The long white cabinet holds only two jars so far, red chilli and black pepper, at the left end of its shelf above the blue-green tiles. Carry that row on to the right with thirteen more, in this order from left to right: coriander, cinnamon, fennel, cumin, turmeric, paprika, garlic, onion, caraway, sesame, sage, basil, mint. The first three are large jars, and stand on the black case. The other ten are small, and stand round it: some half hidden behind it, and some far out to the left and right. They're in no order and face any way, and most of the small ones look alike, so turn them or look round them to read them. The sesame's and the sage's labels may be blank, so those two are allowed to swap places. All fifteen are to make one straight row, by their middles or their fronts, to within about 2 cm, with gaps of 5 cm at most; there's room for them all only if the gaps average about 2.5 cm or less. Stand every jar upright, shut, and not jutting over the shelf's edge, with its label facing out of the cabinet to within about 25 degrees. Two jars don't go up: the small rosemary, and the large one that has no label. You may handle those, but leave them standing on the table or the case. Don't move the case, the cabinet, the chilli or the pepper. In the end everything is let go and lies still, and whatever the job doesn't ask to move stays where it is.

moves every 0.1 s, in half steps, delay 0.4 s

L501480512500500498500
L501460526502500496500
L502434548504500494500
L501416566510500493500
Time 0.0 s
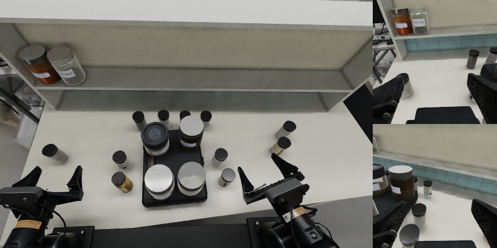C559 R555625295468519593593488535100 L418628291494527596600506505100

L500420574510500491500
L500428574510500491500
L511448567510502491500
L519462561511506489500
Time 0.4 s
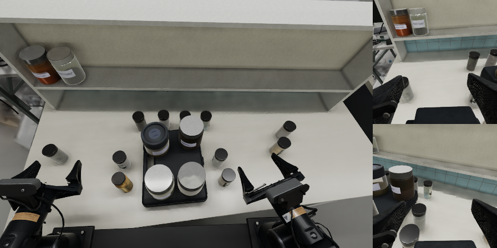C559 R555625295468519593593488535100 L418624295494529596600506504100

L542480542511514489500
L559490527511520489500
L572500510509526488500
L576512498506528490500
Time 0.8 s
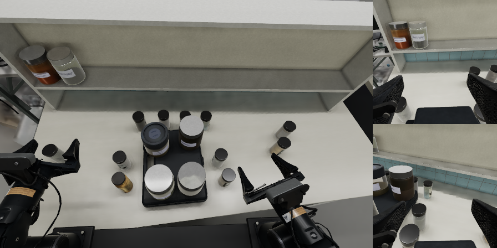C559 R555625295468519593593488535100 L419615306496526597600503504100

L581518488504530492500
L581520486504530492500
L581516482504528494500
L579514480502526494500
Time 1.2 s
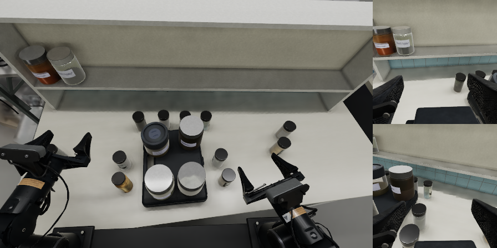C559 R555625295468519593593488535100 L428614309509521597600497491100

L573512476500524496500
L570514471500522496500
L566516467498524500500
L566516463498524502500
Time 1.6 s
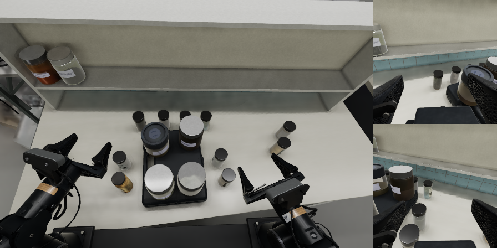C559 R555625295468519593593488535100 L443617306529519594596494471100

L564512457498524502500
L564512455498522504500
L558512453498520506500
L557512451498518506500
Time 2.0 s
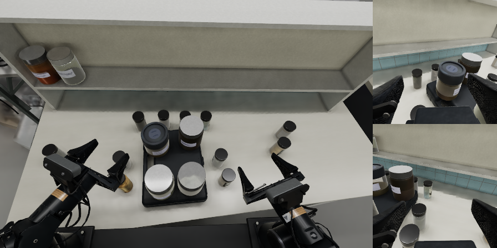C559 R555625295468519593593488535100 L456618301545518588589491456100

L555510449496516508500
L549510450495512510500
L532508464496508508500
L523512471497504510500
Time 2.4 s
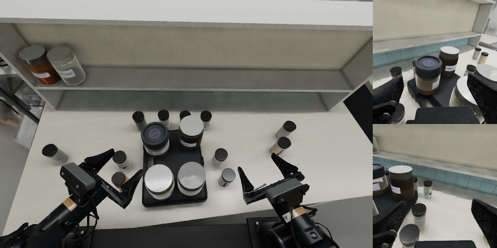C559 R555625295468519593593488535100 L467621292558520579582492443100

L519512473497502510500
L519512473499502510500
L517510479499502510500
L511508487500500508500
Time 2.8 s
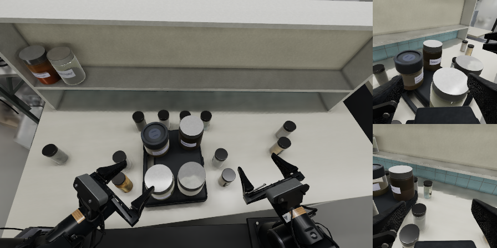C559 R555625295468519593593488535100 L475622285563525573577493436100

L512506491
L512508495502500504500
L514508497
L516508497504500502500
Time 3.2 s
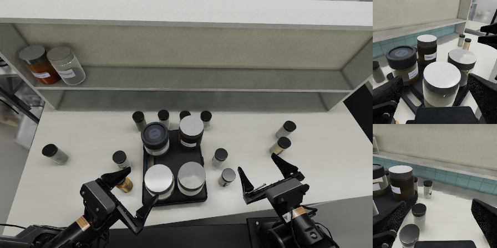C559 R555625295468519593593488535100 L478625280564529571575496434100

L518506495
L514500497
L510496497
L508494498
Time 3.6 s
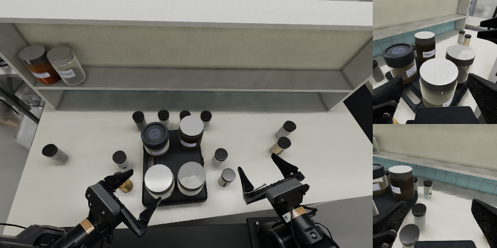C559 R555625295468519593593488535100 L479627279563532571575499434100

L506496498
L506494500
L504494500
L504496500
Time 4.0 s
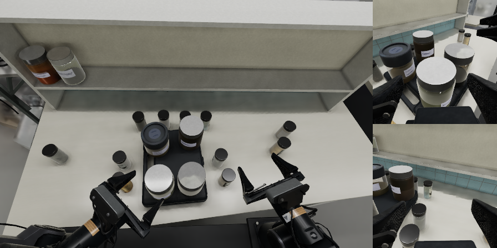C559 R555625295468519593593488535100 L481628279562532571575500434100

hold
hold
hold
hold
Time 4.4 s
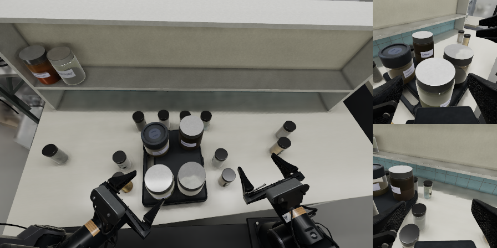C559 R555625295468519593593488535100 L481627279563531571575500434100

L508508508
L515516515
L521532523
L525548525
L525552525496502504500
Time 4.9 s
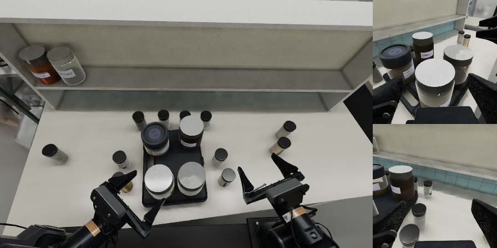C559 R555625295468519593593488535100 L481627279563530572575500434100

L523552523496502506500
L515542519496500506500
L511534517
L507522514
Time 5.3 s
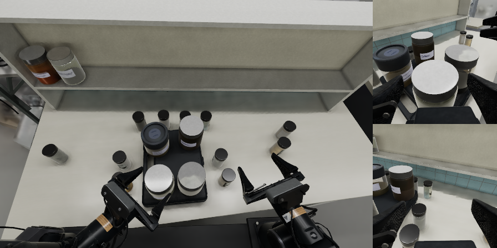C559 R555625295468519593593488535100 L485631283562529573576501435100

L505514512
L503508510
L502504508498498500500
L498502508498498500460
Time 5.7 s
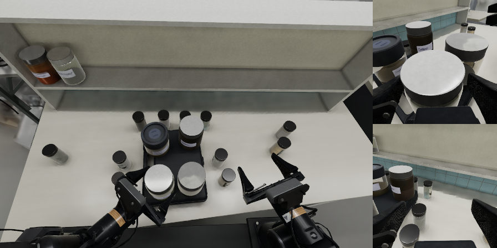C559 R555625295468519593593488535100 L488638285562533572575503434100

L496502506498498500460
L496502504498498500460
L496502502498498500460
L496502502498498500460
